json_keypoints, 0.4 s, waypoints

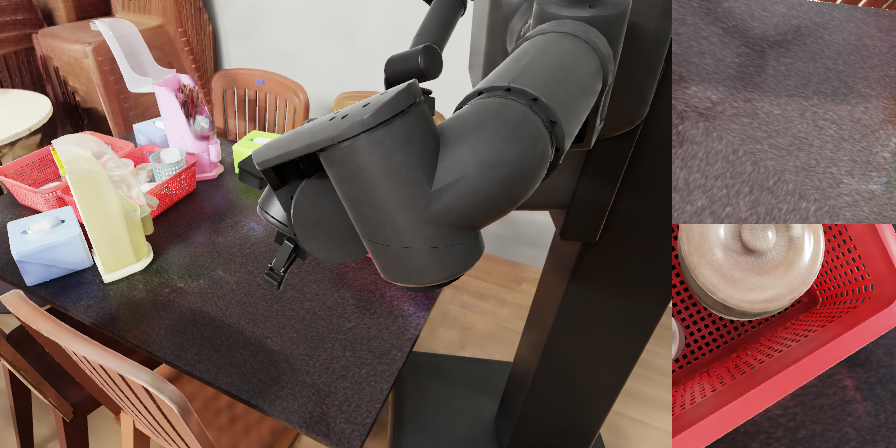R 195 -253 100, 26 22 -94, 65 -76 -1, 54. L 331 167 182, 32 -11 -94, -34 -94 0, 96. Camera 169 759 700, 12 -81 -57, -99 -14 0
{"right": {"points": [163.7, -280.0, 212.5, 170.8, -224.7, 99.9, 218.6, -281.3, 99.5]}, "left": {"points": [292.0, 180.7, 294.6, 311.1, 112.7, 181.7, 350.5, 221.5, 182.1]}}

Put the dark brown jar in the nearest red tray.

{"right": {"points": [159.6, -283.4, 237.1, 166.4, -227.6, 124.6, 215.0, -285.1, 124.2]}, "left": {"points": [292.1, 180.7, 294.7, 311.1, 112.4, 181.7, 350.7, 221.7, 182.1]}}
